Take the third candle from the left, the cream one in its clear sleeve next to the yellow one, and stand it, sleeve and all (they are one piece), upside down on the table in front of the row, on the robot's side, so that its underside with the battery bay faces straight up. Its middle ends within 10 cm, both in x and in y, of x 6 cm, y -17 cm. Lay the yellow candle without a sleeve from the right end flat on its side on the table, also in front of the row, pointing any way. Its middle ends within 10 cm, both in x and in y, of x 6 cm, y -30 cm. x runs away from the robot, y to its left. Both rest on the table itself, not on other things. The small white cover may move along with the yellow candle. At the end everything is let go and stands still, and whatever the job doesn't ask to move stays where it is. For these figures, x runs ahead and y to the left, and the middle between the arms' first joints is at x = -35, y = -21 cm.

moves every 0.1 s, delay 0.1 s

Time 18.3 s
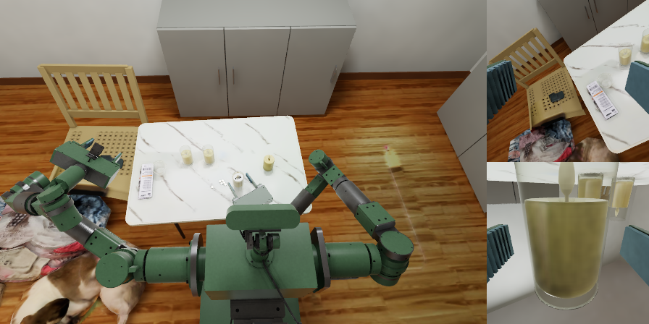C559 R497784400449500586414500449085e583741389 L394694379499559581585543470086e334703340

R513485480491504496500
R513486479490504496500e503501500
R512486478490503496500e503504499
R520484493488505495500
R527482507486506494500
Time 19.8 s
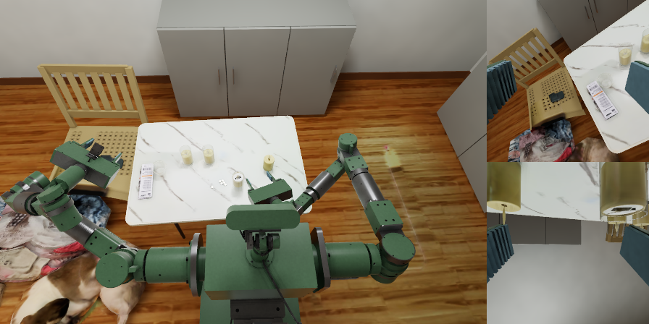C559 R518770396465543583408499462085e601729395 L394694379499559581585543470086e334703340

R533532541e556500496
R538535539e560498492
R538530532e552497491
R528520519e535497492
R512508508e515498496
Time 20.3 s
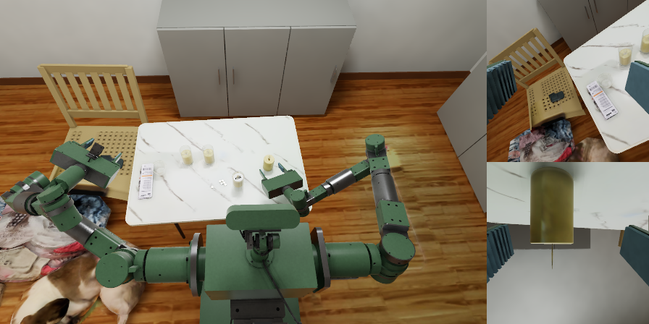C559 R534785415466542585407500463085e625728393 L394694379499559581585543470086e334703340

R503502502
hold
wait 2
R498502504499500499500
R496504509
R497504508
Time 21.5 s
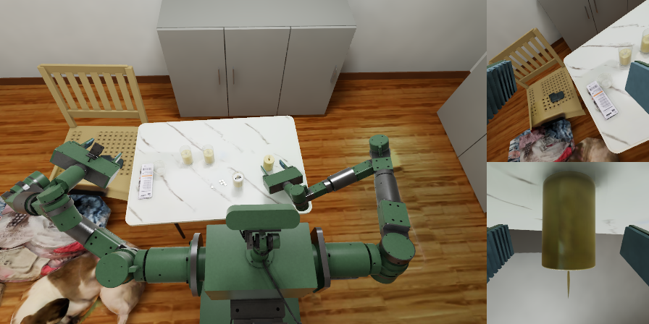C559 R534790422468543584407500464085e628728393 L394694379499559581585543470086e334703340

R498503505
R498502505
R498502504
R499502503
R499501503
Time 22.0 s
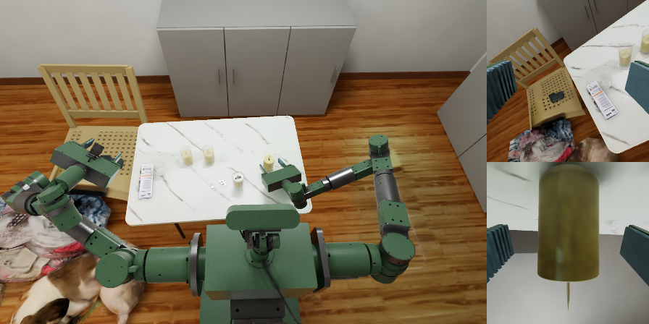C559 R533791424468542585407500464085e628728393 L394694379499559581585543470086e334703340

R499501503
R499501502
R499501502
R498502503
R498502503
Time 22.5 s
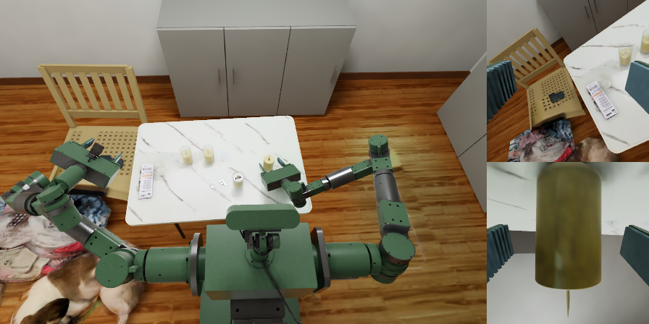C559 R533791426468542585407500464085e628728393 L394694379499559581585543470086e334703340

R499501503
R499501503
R499501502
R499501502
R499502503
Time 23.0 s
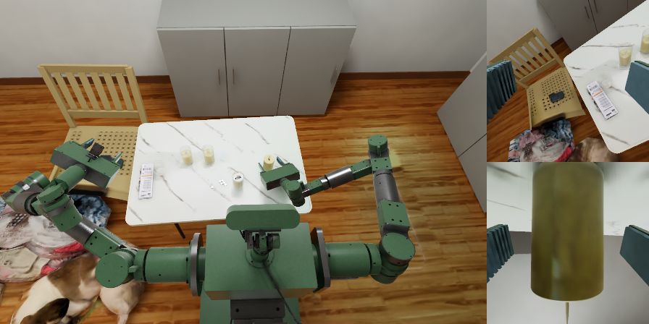C559 R532792427468542585407500464085e627728393 L394694379499559581585543470086e334703340

R499501503
R500501501500499500460
R500500500500499500460
R500500500500500500466
R500500500500500500485
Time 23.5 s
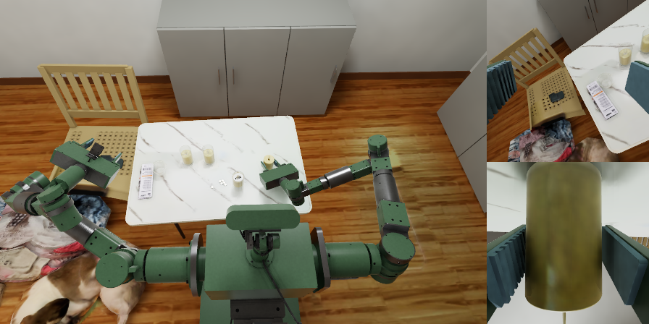C559 R531793428467543584407500463049e627729393 L394694379499559581585543470086e334703340

R500500500500500500488
R500500500500500500488
R500500500500500500489
hold
hold
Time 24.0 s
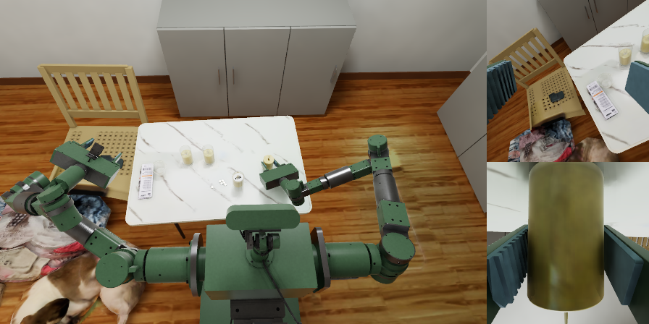C559 R531793428467543584407500463048e627728393 L394694379499559581585543470086e334703340

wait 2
R500497495492500497490
R501495489484500494490
R501493487483500494490
R501492488483500494490
R501492489483500494490
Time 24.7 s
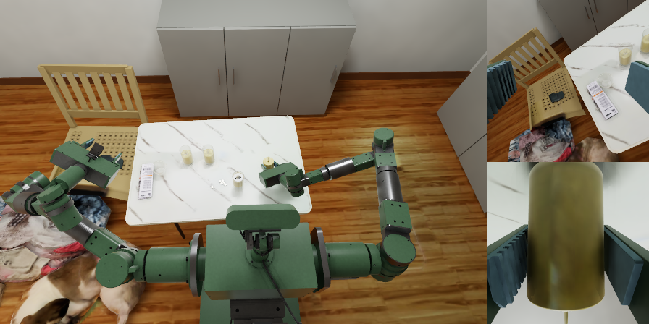C559 R531791422471563572407500462048e627718394 L394694379499559581585543470086e334703340

R501493489483501494490
R500493490483501494490
R500494490483500494490
R501495489482500494490
R501494490483500494490
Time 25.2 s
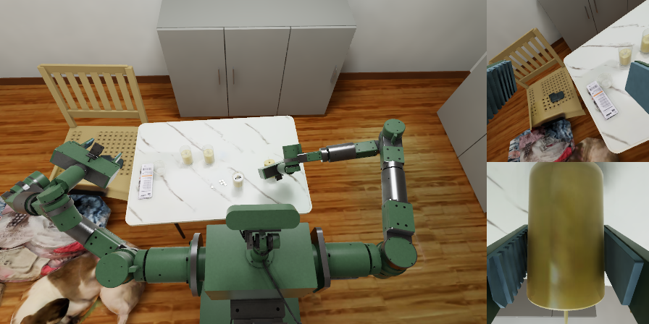C559 R533788417481586548407500463048e626706395 L394694379499559581585543470086e334703340

R500494491483501494490
R500495490483501494490
R500495490482500494490
R500495490482500494490
R500496491483500494490
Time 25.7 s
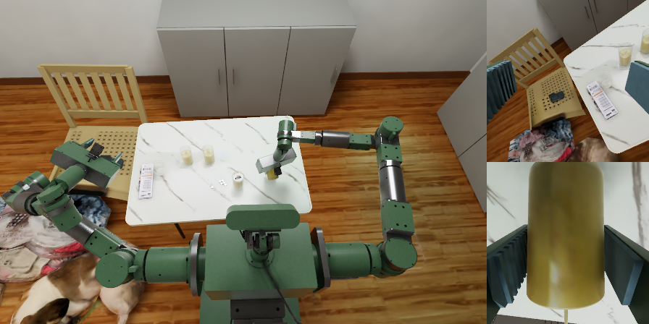C559 R534785412493598517407500463048e620703396 L394694379499559581585543470086e334703340

R500496492483500494490
R500496492483501494490
R499497492483500494490
R500497492482500494490
R500497493482500494490
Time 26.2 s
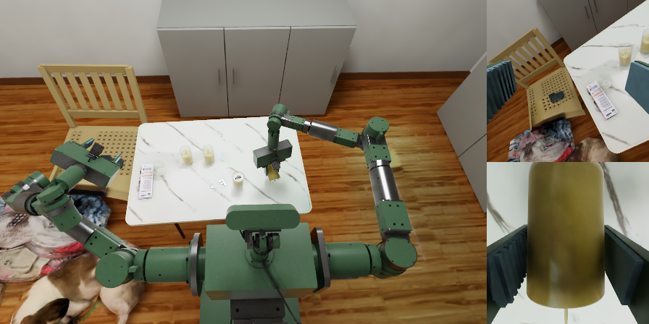C559 R534783408507598481407500463048e608707397 L394694379499559581585543470086e334703340

R499497494483500494490
R499497493483500493490
R499498496490500496490
R498500498
hold
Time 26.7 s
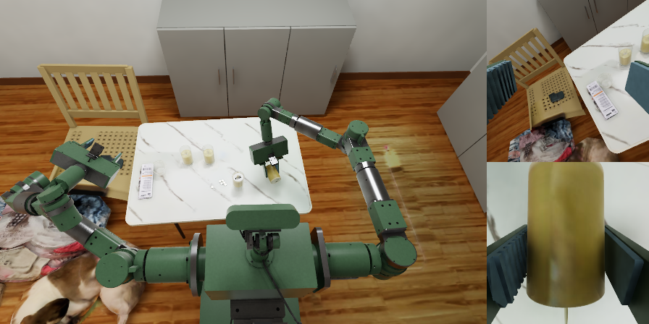C559 R534782405516591461407500463048e596712397 L394694379499559581585543470086e334703340

hold
R500515496e503509500
R501544486e507525499
R501549482e508528499
R501524490e504515499
R500504498
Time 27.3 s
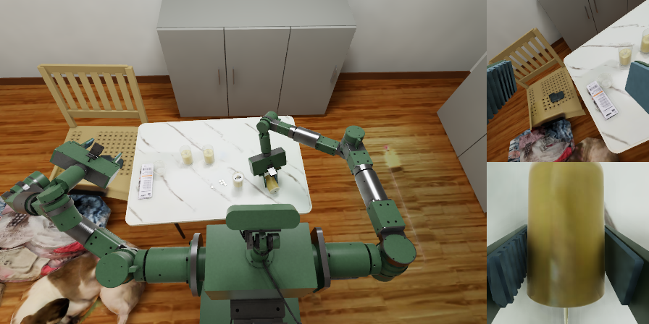C559 R534796400516590460408500462048e597719396 L394694379499559581585543470086e334703340

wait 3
R500502500
R500503500
R500503500
R500503500
R500503500
R500503500
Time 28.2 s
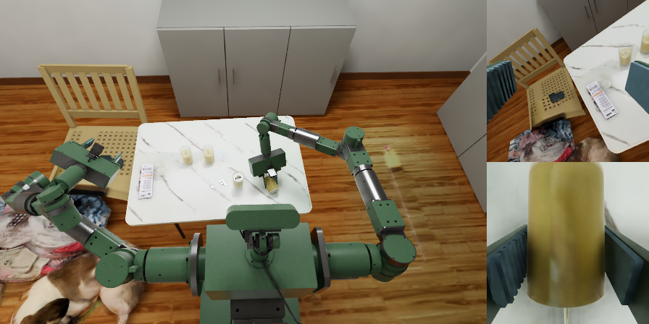C559 R534797399516590460407499462048e598720396 L394694379499559581585543470086e334703340

R500503500
R500503500
R500503500
R500503500
R500500500
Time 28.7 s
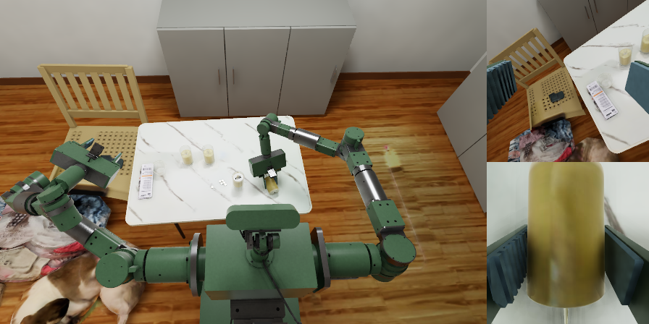C559 R534799400515590460407499463048e598721396 L394694379499559581585543470086e334703340

R500500500
R500500500
R500499501
R500498501
hold
R500500500500500500538
R500500500500500500538
R500500500500500500524
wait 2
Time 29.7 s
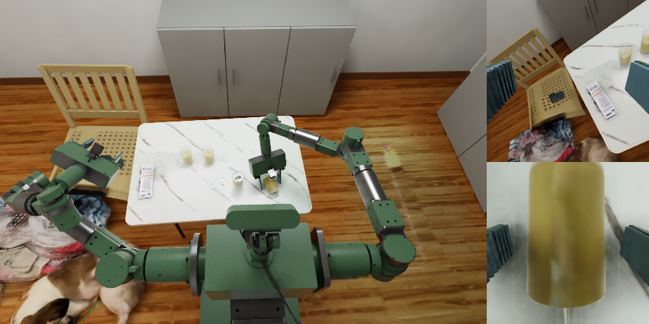C559 R534799400515590460407499463085e598720396 L394694379499559581585543470086e334703340

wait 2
R500491501
R499482502
R498473504
R498467505
R498465506
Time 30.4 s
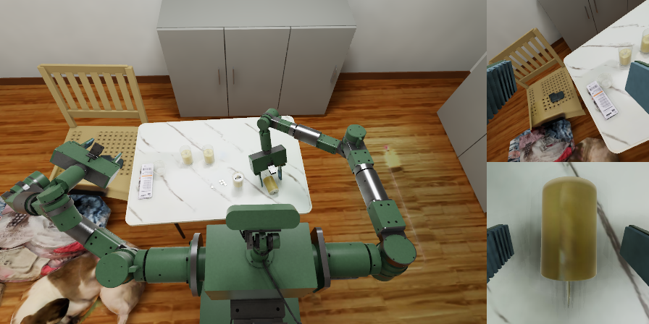C559 R534790401516590460407500462085e597716397 L394694379499559581585543470086e334703340

R498465506
R498471505
R499477504
R500488502
R500497500
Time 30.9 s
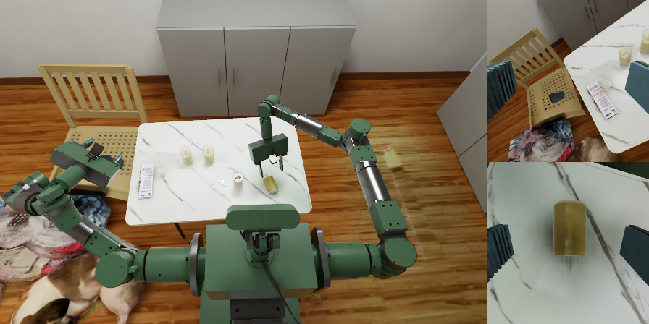C559 R533775404516590460407500463085e596708397 L394694379499559581585543470086e334703340

hold
hold
hold
hold
hold
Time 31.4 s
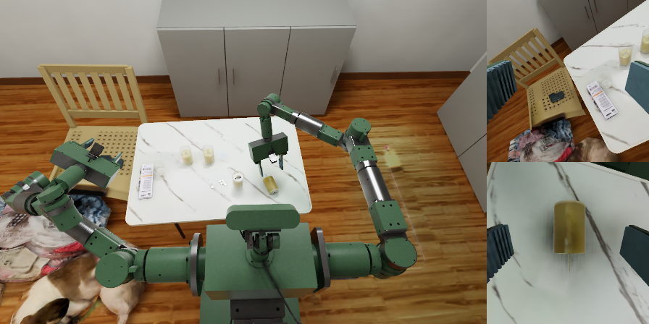C559 R533774404515591461407500463085e596707397 L394694379499559581585543470086e334703340

hold
hold
hold
hold
hold
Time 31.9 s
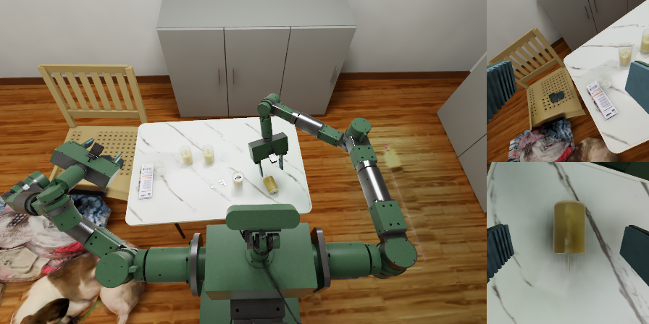C559 R533774404515591461407500463085e596707397 L394694379499559581585543470086e334703340

hold
hold
hold
hold
hold
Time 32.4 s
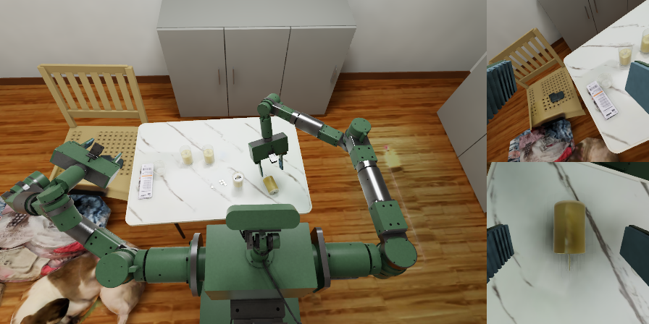C559 R533774404515591461407500463085e596707397 L394694379499559581585543470086e334703340

done
